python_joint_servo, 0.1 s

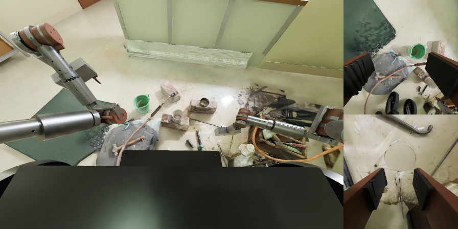R joints -69 45 31 -101 33 73 61, 437 -390 102, 14 -7 -99, 4 -100 7, 38. L joints -132 -107 74 -120 34 135 -18, 589 442 465, 30 0 -95, 60 -77 19, 72. Torso joints 10. Base. Camera 154 -1 930, 48 0 -88, 1 -100 1
right.servo_j([-1.208, 0.782, 0.540, -1.764, 0.580, 1.279, 1.066])
right.gripper.move(0.038)
left.servo_j([-2.301, -1.864, 1.289, -2.094, 0.590, 2.353, -0.307])
left.gripper.move(0.072)
torso.move(0.010)
base.move(0.000, 0.000, 0.000)

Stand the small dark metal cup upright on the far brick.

right.servo_j([-1.269, 0.712, 0.441, -1.889, 0.596, 1.234, 1.117])
